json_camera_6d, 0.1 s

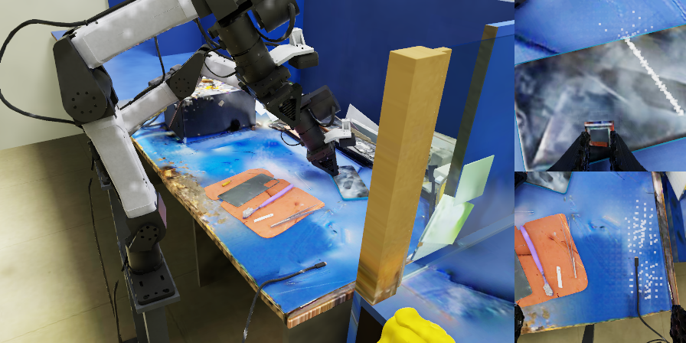R 44 -109 793, 45 66 60, 39 46 -80, 94. L 206 -2 1180, 55 77 33, -13 47 -87, 16. Camera 606, 0 -87 -50
{"right": {"position": [0.044, -0.109, 0.793], "rotation": [0.804, -0.593, 0.050, 0.388, 0.460, -0.799], "gripper": 0.094}, "left": {"position": [0.206, -0.002, 1.180], "rotation": [0.828, -0.433, -0.357, -0.132, 0.467, -0.874], "gripper": 0.016}}

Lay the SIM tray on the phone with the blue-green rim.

{"right": {"position": [0.044, -0.109, 0.793], "rotation": [0.804, -0.593, 0.049, 0.388, 0.460, -0.799], "gripper": 0.094}, "left": {"position": [0.224, -0.008, 1.169], "rotation": [0.788, -0.484, -0.380, -0.116, 0.489, -0.865], "gripper": 0.000}}
